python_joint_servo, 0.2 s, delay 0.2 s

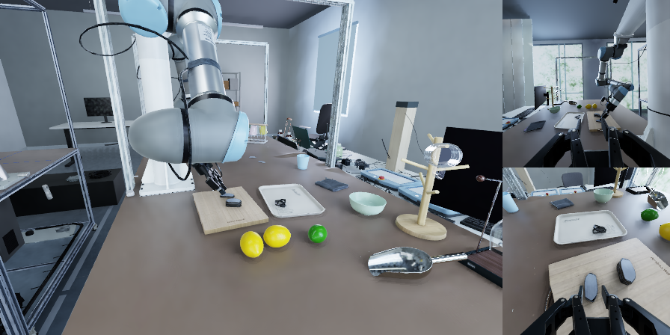R joints -6 -88 122 -97 53 119, 228 -294 51, 56 -19 -81, -32 -95 0, 42. L joints -34 -108 -80 -224 -113 -24, 349 178 279, -1 -100 0, -100 1 0, 46. Camera 49 -1247 464, 29 91 -31, 95 -31 0
right.servo_j([-0.109, -1.539, 2.130, -1.687, 0.921, 2.077])
right.gripper.move(0.042)
left.servo_j([-0.599, -1.883, -1.391, -3.903, -1.967, -0.424])
left.gripper.move(0.046)

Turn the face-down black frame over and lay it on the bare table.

right.servo_j([0.134, -1.592, 2.170, -1.413, 1.455, 1.777])
